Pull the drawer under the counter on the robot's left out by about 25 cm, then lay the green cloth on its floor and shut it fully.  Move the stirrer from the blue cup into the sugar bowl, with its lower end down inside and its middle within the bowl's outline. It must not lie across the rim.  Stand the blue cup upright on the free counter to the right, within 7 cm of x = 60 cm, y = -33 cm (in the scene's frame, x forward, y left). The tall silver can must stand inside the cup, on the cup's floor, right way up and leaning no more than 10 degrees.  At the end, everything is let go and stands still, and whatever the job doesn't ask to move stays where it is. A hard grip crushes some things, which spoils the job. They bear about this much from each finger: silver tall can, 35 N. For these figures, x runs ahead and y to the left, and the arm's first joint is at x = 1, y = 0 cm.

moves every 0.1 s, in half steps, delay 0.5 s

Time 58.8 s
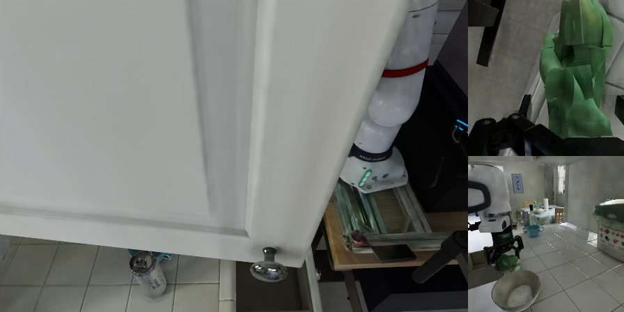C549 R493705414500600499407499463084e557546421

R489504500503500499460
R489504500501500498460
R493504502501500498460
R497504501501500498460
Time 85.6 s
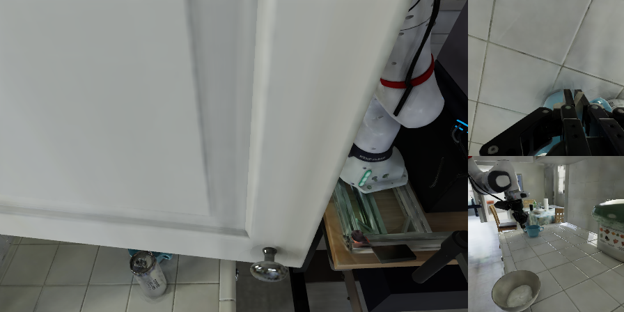C549 R459687349482598492535499406005e551551396

R550364525
R555372553501510496496
R556396577501522496496
R556442600501530496496
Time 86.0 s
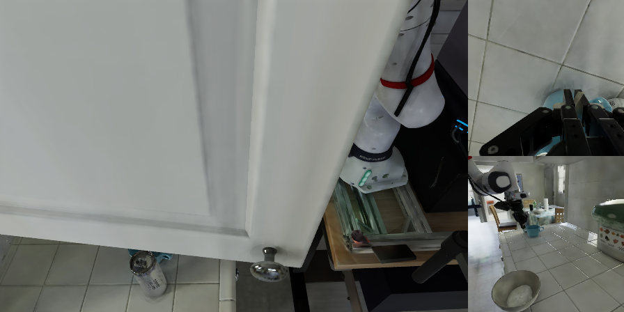C549 R459686349480598492534500406005e553549396

R554478610501538496496
R549496602502536494496
R543502600501536496496
R537500600503536499496
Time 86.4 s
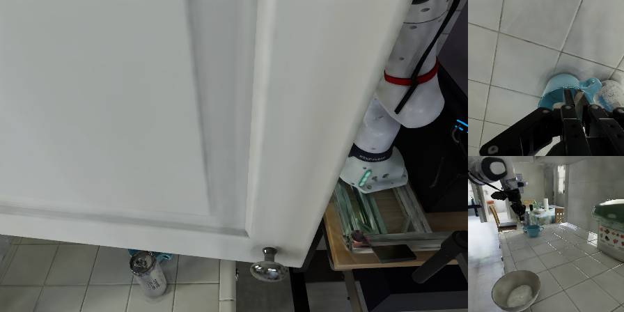C549 R461670353477597493530500405005e562544399

R534496592502534501496
R535494594501534503496
R537494595501536503496
R538494591501534503496
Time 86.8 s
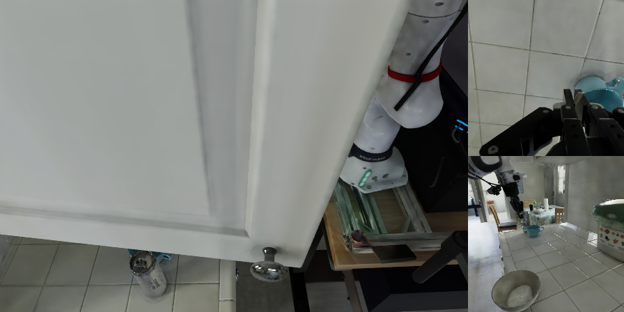C549 R464668365478597497514500401005e570540402

R542494593501536503496
R546494594502536505496
R547494586502534505496
R553494586500536504496
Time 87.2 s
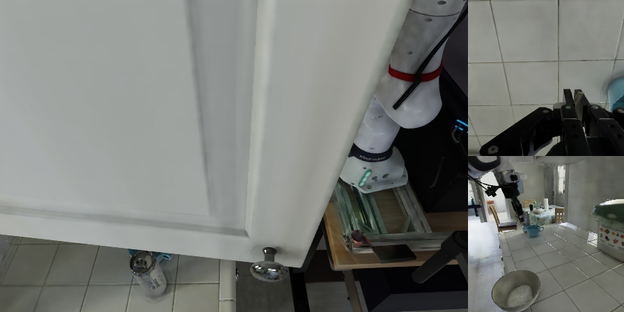C549 R467669380478597502493501400005e573539405

R557494588501540503496
R551492575501534503496
R556492577501534503496
R562492579501536503496
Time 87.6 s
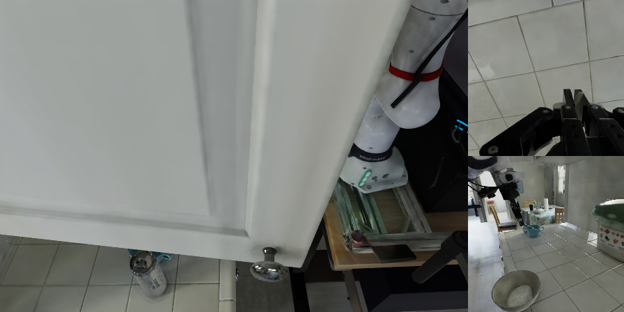C549 R470670393477597507475502403005e577538407

R560494574503532503496
R565494578503534503496
R568494579503536503496
R564494573500534504496
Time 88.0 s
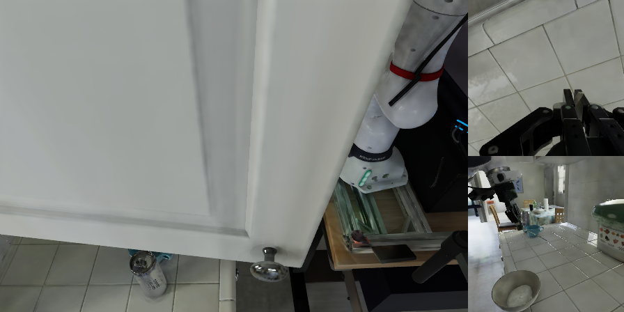C549 R475671403478597511459501409005e580537408

R566494579502536505496
R570494582502538505496
R566494574503534503496
R562494568501530503496
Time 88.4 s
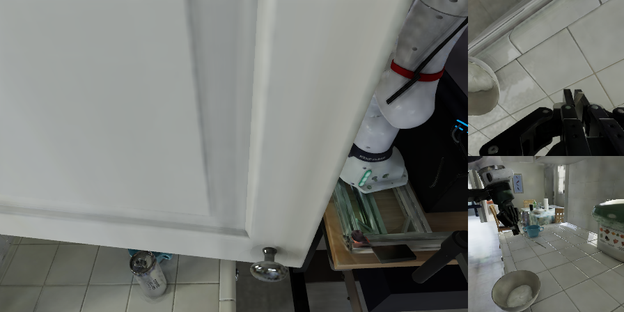C549 R482671415480597516442501419005e585536410

R555492559501526503496
R549492551503524503496
R545494545504520501496
R540494536504516501496
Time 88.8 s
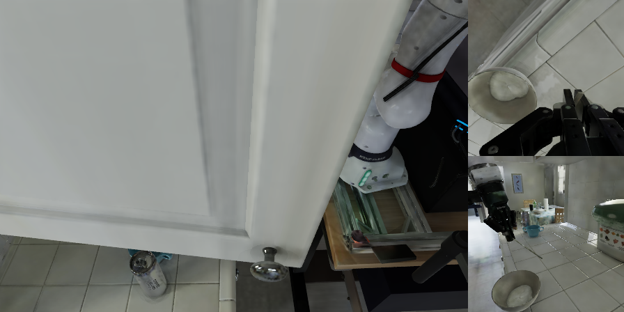C549 R489672427482596520428501431005e590536410

R534494528502512501496
R531494525502510501496
R529494524502508501496
R529494524502508501496
